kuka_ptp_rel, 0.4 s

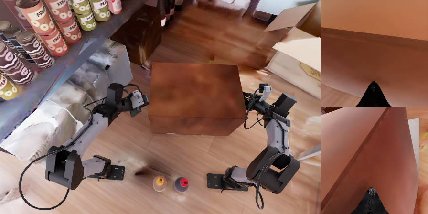R joints -28 81 56 -10 -61 -7, 382 -344 247, 76 59 -28, 46 -79 -41, 0. L joints -14 71 49 -15 41 40, 305 117 218, 42 -79 -46, -91 -36 -22, 0. Camera -120 29 975, 48 3 -88, 8 -100 1

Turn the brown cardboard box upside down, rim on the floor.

R: PTP_REL {A1 -7.23, A2 1.62, A3 12.58, A4 -19.91, A5 0.87, A6 -14.26}
L: PTP_REL {A1 10.54, A2 -6.35, A3 0.16, A4 -10.81, A5 9.85, A6 3.50}
